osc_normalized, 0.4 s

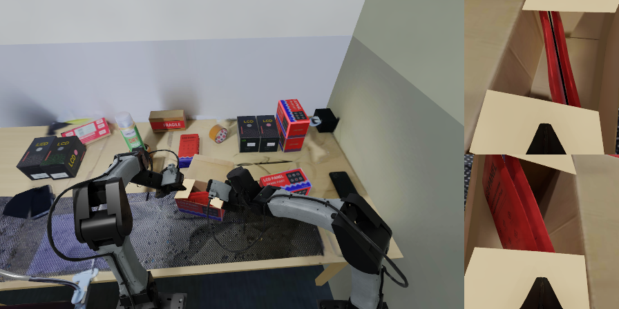R 336 117 117, 45 62 -64, 88 -20 43, 0. L 360 261 117, 17 -74 -65, -98 -5 -19, 0. Camera -106 49 810, 68 3 -73, 4 -100 -1

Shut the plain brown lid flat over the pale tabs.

[0.040, -0.142, 0.223, 0.366, 0.233, -0.279, 0.69, 0.000, 0.000, 0.000, 0.000, 0.000, 0.000, 1.00]
